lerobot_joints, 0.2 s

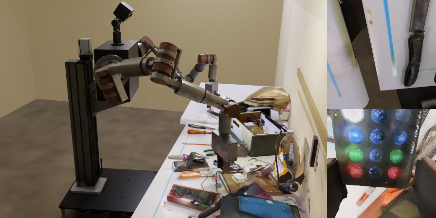R joints 19 41 -48 -69 117 63 -5, 637 -547 119, 3 0 -100, 43 -90 1, 44. L joints -135 -90 130 -95 -36 126 -50, 594 194 142, -1 -1 -100, -29 -96 1, 72. Torso joints 465. Base. Camera 530 -1906 869, -10 93 -34, 99 11 0
{"right_j1.pos": 19.2, "right_j2.pos": 41.0, "right_j3.pos": -47.9, "right_j4.pos": -68.6, "right_j5.pos": 117.3, "right_j6.pos": 62.9, "right_j7.pos": -5.2, "right_grip.pos": 61, "left_j1.pos": -135.2, "left_j2.pos": -90.2, "left_j3.pos": 129.6, "left_j4.pos": -95.3, "left_j5.pos": -36.3, "left_j6.pos": 125.9, "left_j7.pos": -49.8, "left_grip.pos": 100, "t1.pos": 465.1, "forward.pos": 0.0, "left.pos": 0.0, "turn_left.pos": 0.0}

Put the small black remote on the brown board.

{"right_j1.pos": 20.7, "right_j2.pos": 40.3, "right_j3.pos": -51.6, "right_j4.pos": -69.0, "right_j5.pos": 119.4, "right_j6.pos": 61.2, "right_j7.pos": -8.8, "right_grip.pos": 0, "left_j1.pos": -135.2, "left_j2.pos": -90.2, "left_j3.pos": 129.6, "left_j4.pos": -95.3, "left_j5.pos": -36.3, "left_j6.pos": 125.9, "left_j7.pos": -49.8, "left_grip.pos": 100, "t1.pos": 465.1, "forward.pos": 0.0, "left.pos": 0.0, "turn_left.pos": 0.0}
